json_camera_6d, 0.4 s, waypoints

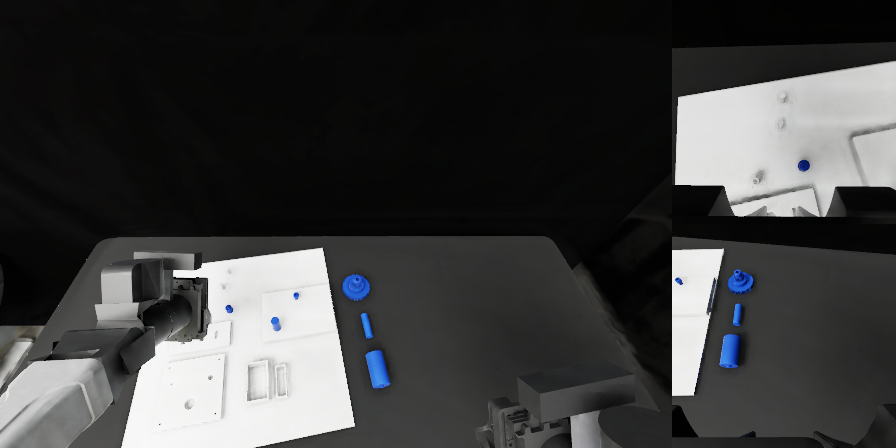R 209 268 376, -13 -5 99, 99 -11 13, 49. L -257 182 561, 1 -2 100, 100 3 -1, 27. Camera 621, 2 -65 -76
{"right": {"position": [0.209, 0.268, 0.376], "rotation": [-0.106, -0.992, -0.063, 0.985, -0.113, 0.127], "gripper": 0.049}, "left": {"position": [-0.257, 0.182, 0.561], "rotation": [0.029, -0.999, -0.018, 1.000, 0.029, -0.012], "gripper": 0.027}}

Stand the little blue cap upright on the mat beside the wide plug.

{"right": {"position": [0.210, 0.268, 0.376], "rotation": [-0.106, -0.992, -0.062, 0.985, -0.113, 0.127], "gripper": 0.049}, "left": {"position": [-0.229, 0.179, 0.568], "rotation": [0.023, -1.000, 0.000, 1.000, 0.023, -0.006], "gripper": 0.027}}
